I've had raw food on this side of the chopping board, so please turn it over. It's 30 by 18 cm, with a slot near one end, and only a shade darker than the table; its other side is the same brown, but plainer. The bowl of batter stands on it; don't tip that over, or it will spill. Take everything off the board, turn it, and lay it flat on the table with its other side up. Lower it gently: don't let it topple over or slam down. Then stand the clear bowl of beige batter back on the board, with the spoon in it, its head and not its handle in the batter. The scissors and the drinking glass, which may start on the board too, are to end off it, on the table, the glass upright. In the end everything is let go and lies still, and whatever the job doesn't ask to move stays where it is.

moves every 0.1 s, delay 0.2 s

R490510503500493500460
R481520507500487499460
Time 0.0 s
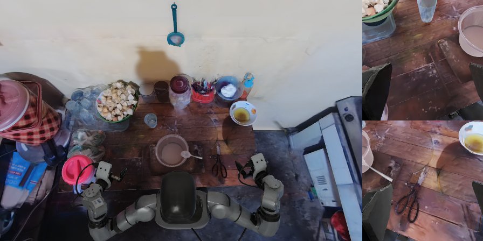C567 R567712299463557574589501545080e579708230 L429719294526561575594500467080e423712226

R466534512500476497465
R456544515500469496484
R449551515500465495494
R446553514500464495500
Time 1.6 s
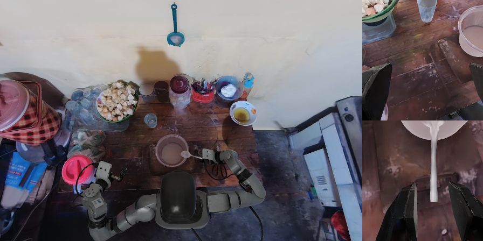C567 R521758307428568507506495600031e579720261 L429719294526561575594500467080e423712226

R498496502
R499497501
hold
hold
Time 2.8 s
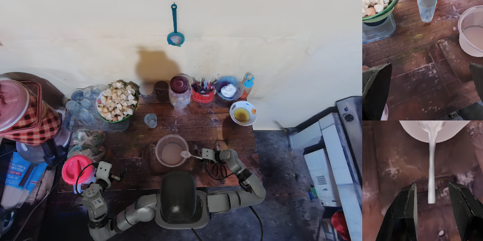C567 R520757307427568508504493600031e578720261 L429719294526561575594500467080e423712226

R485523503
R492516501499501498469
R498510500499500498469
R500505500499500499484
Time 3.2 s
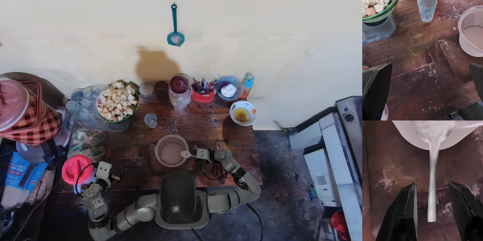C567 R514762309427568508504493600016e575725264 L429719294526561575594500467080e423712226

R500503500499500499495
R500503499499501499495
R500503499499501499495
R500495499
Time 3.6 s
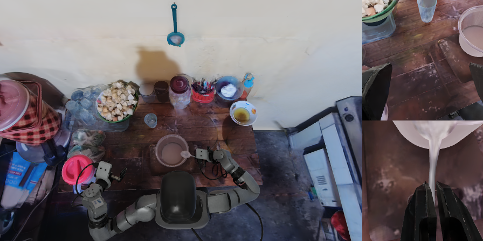C567 R514763309427568508504492600006e575725265 L429719294526561575594500467080e423712226

R500486499
R500480499
R499476500
R497483500
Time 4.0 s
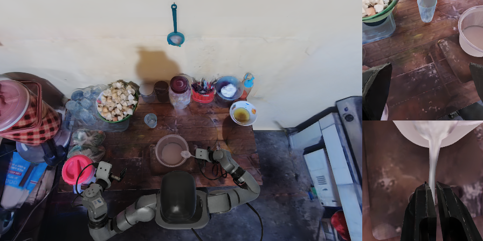C567 R515761309429570508505493600006e575725265 L429719294526561575594500467080e423712226

R498490500
R498495500
R498495500
R498495500
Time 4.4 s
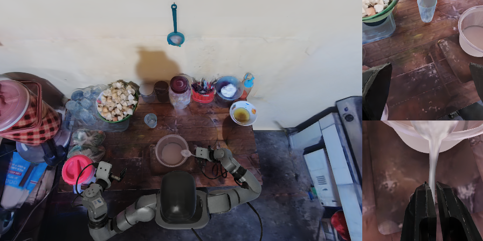C567 R515757309429570508505494600006e576723266 L429719294526561575594500467080e423712226

R498496500
R499497500
R499498500
hold
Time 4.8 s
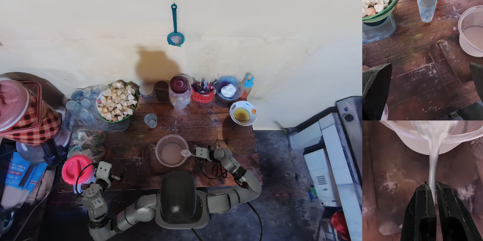C567 R514757309428569508505493600006e576723266 L429719294526561575594500467080e423712226

hold
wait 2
R500495501501496496495
R499491501502492491495
R498487501502487483495
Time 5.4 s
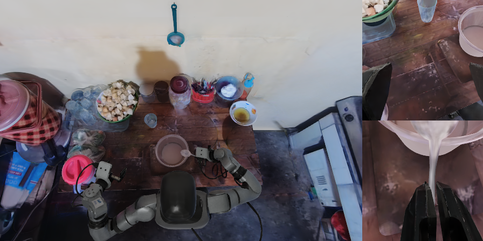C567 R514756309428569508504493600006e576722267 L429719294526561575594500467080e423712226

R497487499501485477495
R495488502502484473495
R493491504501484472495
R489494508501483472495
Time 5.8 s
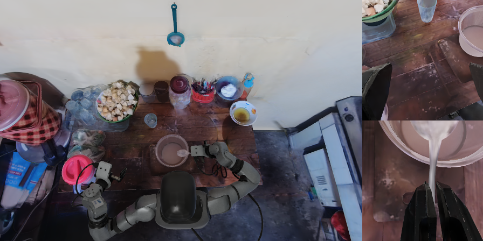C567 R511748310441581501484487598006e573715278 L429719294526561575594500467080e423712226

R487496512501484471495
R483499517502485471495
R480499522503486471495
R479501525504487473495e442468520
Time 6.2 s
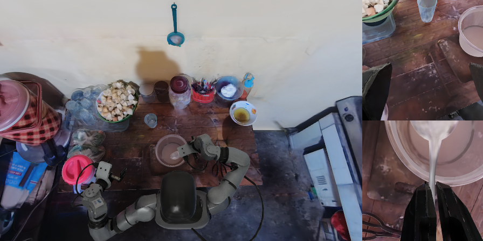C567 R502744311474596494452492587006e556702294 L429719294526561575594500467080e423712226

R480501526505489475495e443471511
R488507520505494479495
R494513516506498481495
R501519513511501482495
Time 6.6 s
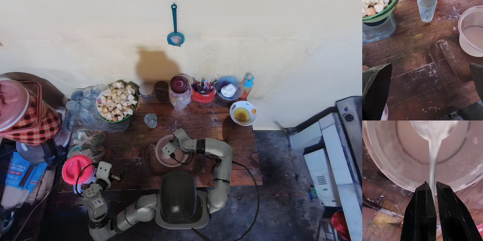C567 R494744316500600498437502577006e538694301 L429719294526561575594500467080e423712226

R504521513516501481495
R506521511516503482495e468499495
R506518512516503484495e468500493
R507514509510504490495
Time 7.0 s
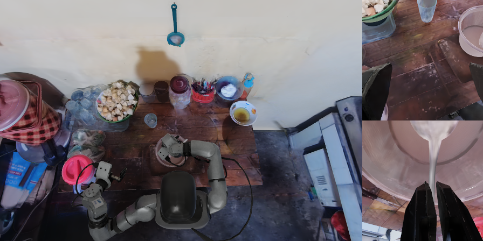C567 R492752317522597508434508575006e526694300 L429719294526561575594500467080e423712226

R507512509506504495495
R505505509504503499521
R503501507503502499521
R503499507503502499514
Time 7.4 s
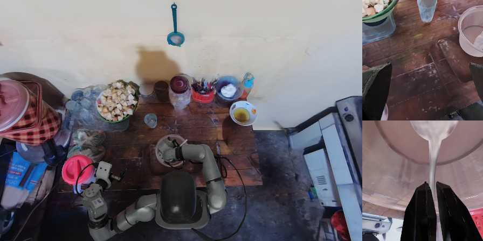C567 R494758318532593516436508576009e519695298 L429719294526561575594500467080e423712226

R503499506503502499500
R502498506503501499500
R502499506503501499500
R501499505
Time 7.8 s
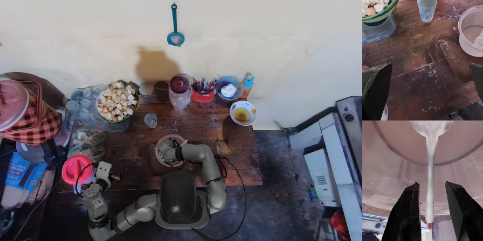C567 R494759319532593517436508577025e519696298 L429719294526561575594500467080e423712226

R500498504
R500498503
R500499502
hold
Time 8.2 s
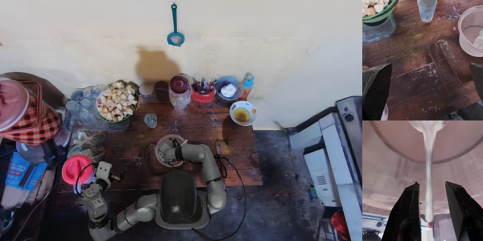C567 R494759320533593518437507577025e518696298 L429719294526561575594500467080e423712226

hold
hold
hold
R498490499 L504503502502506502462
R497481498 L508506503504512503462
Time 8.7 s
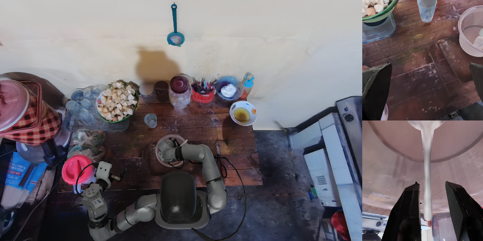C567 R494758320533593519437507577025e518695298 L429719294526561575594500467080e423713226

R495472495 L514512505507521507476
R494470492497501501500 L518515507509527510495
R498474492496500501500 L522518508510531512500
R502480493496498501500e503475493 L524518508510533512500
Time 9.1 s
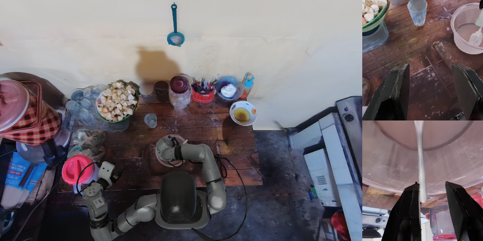C567 R493751321533592522437504577025e518690297 L432722295536558573588506453042e424715224

R512489495496494501500e514477496 L525519507509534512500
R521496496495491500500 L525521505509533512500
R536505497493485500518 L526522504508533513500
R543508497492478501518 L527521503507534514500e492495517
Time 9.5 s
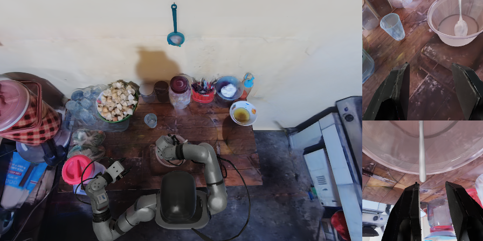C567 R495742321531593522434504575025e522682296 L441728298555556562562523425042e425719226

R546514494492472501510 L528521503506534514500e490489520
R542520491493468501500 L529521502506534513500
R535527486493467500500 L529520502507533512500
R530532482494467501500 L529521501506533513500
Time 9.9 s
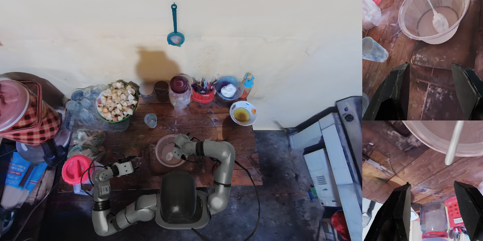C567 R511744321523595522419507558043e541679296 L450735299566562541523535409042e422717232

R523539478494467501500 L529522500505532514500
R519543475494467501500 L529522499504532514500
R511546473495469501500 L529521499503531514500e500460542
R507546472496472501500 L528522498502529513500e503481542
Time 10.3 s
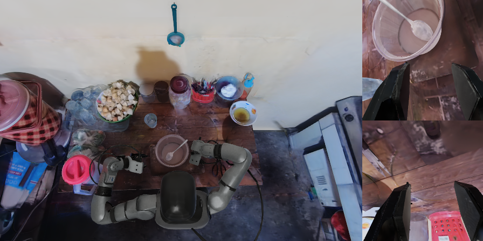C567 R523755317513596524403507525043e556682292 L461742300567572519480542412042e419713244

R503537476497478501500 L520522494499521510500
R501527482497484501500e507519500 L516522491496516507500
R500515488497491501500e506513499 L505516491496508507500
R499507493498496501500 L502505497499504504500
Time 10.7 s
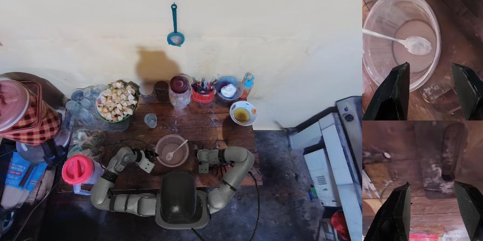C567 R527769310505597523400506495043e560688292 L470747301560580503447542426042e418708257

R498500498
R498501496 L500497501
R499501496 L501496501
R499502496 L501496502
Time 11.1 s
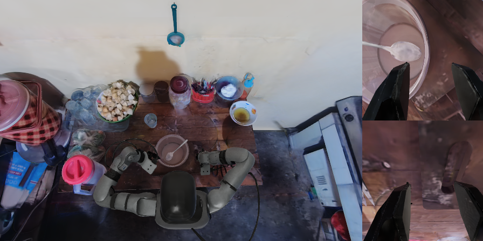C567 R527771308503597523401506490043e561691292 L470751299556583496442536427042e419711260

R499501496 L501496501
R499501497 L501497501
R499501497
R499501498
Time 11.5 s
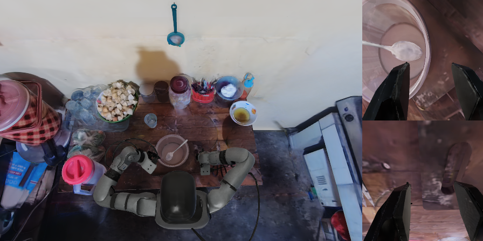C567 R527771308503597522401505490043e561691292 L470751299556583497441537428042e419711260

hold
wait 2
L506507500
L511514501
L514520501
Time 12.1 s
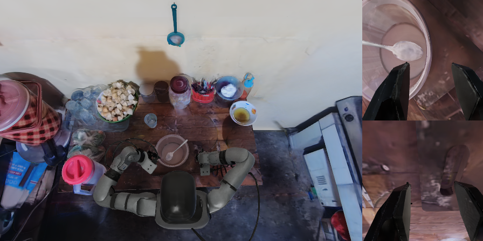C567 R527771307503598521401505489043e561691292 L471750299556583497441537428042e419712260

L514523501
L513523500
L512522499
L511520499
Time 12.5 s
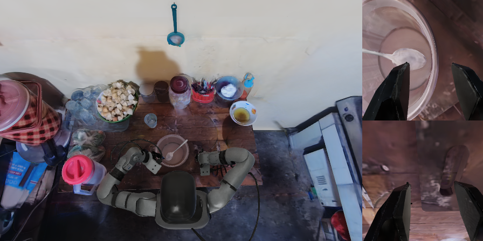C567 R527771307503598521401505489043e561691292 L476756300557582497442538428042e420717262

L510519499
L506512500501501501460
L502507500501501501460
L500503500501500500473
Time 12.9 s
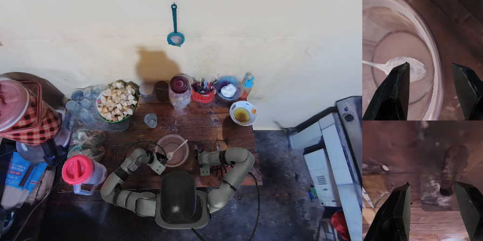C567 R527771307503598521401505489043e561691292 L480762300556583497442537428035e422721264

L501502500501500500493
L500502499500500500494
L500502499500500501494
L500502499
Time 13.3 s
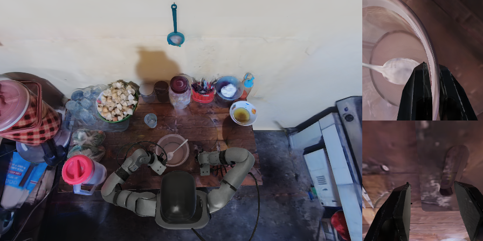C567 R527771307503598521401505489043e561691292 L480763300556582497441538428006e422722264

L500493499
L500485499
L500479499
L502476501
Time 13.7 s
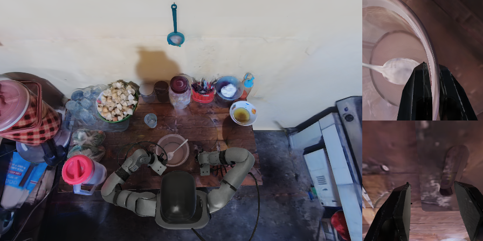C567 R527771307503598521401505489043e561691292 L480762300555583497441537428006e422721264

L505481502502501496494
L504488501502501497494
L504493501501501498494
L503494501
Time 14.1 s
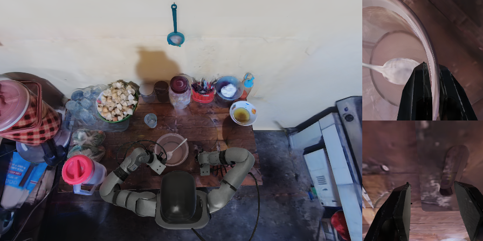C567 R527771307503598521401505489043e561691292 L479758299554584496441535427006e422719264

L503494501
L504495501502501497494
L503495502502501498494
L502496502
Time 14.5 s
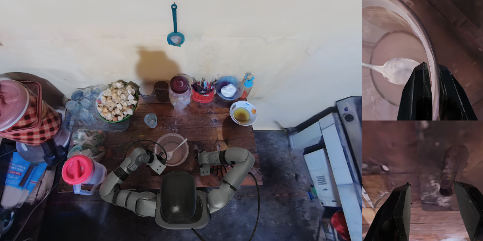C567 R527771307503598521401505489043e561691292 L479757299554584496441535427006e422719264

L501498501
hold
hold
hold
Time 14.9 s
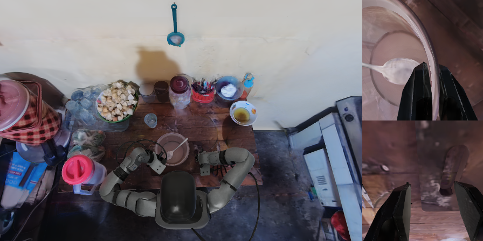C567 R527771307503598521401505489043e561691292 L480756300556583497441537428006e421717264

R504497497499499499500 L490494501500494500494
R508495494498498499500 L479488501500488500494
R512493491497496498500 L461482502500479500494
R514494487495495497500 L452477504501473498494
R512496488495495497500 L444480509503472498494
R510498490496495497500 L443477520510472497494
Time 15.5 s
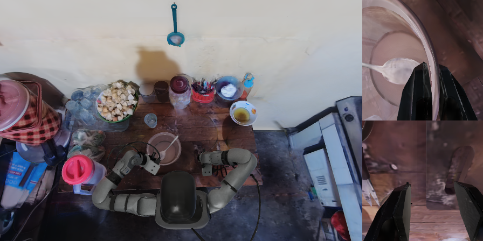C567 R531769305504598519401506487043e563689289 L466755296552586503459528413006e418711254

R506500493497496498500 L433485528513472501494
R503500497 L425509514503473505494
R501500498 L432521508500477504494
L439526506500481503494e501504497
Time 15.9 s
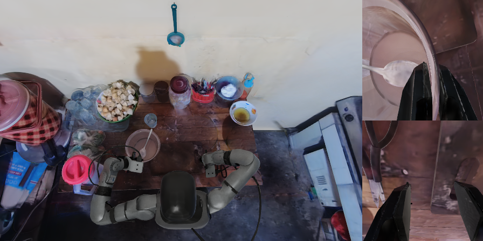C567 R533768303505599515402508483043e564687288 L448751302552581526488537408006e419713242

L455525503499487503494e500502502
L469523502498491502494
L485523500498496502494
L492526498
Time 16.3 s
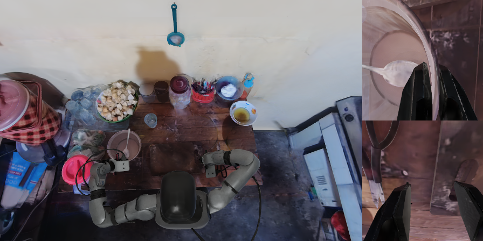C567 R533768303505599515402508483043e564687288 L428759304543582538508538408006e419717240

L497523496
L498517496
L498509497499501501532
L498505498499500501532
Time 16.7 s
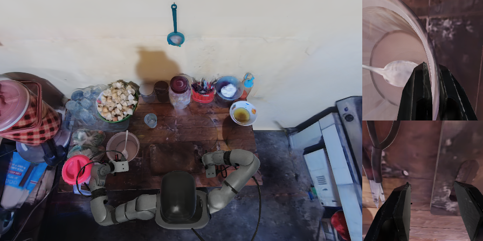C567 R533768303506599515402508482043e564687288 L427765304542583538510537408006e420719241

L498506495497500501523
L498507494496500501500
L498507494496500501500
L497507493496500502500
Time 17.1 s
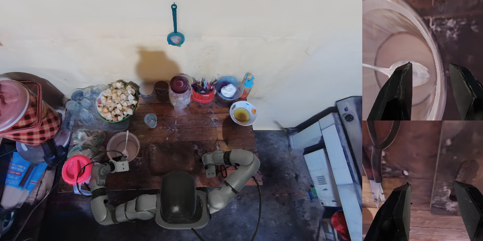C567 R533768303506599515402508482043e564687288 L427765305542581540509540409037e420720241

L498505494496500502500
L498503496
hold
hold
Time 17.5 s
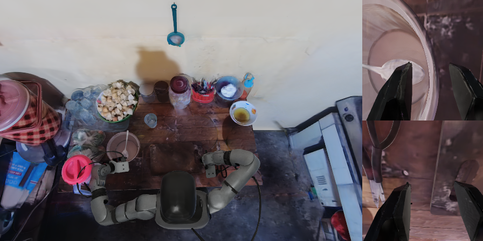C567 R533768303506599515402508482043e564687288 L426767304541583538509538408037e420720241

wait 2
R493506506503504502500
R485513511506508503500
R484518512506508503500
R488517513506506503500
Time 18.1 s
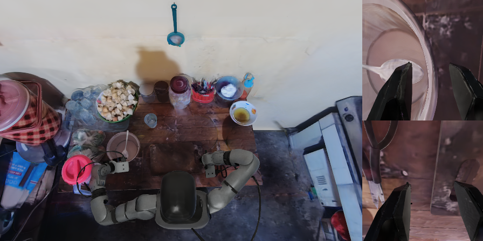C567 R532770303505599516401508485043e564688289 L426767304541583537509537407037e420719241

R495515510505503502500
R498513507503501501500
R499510505
R500508503
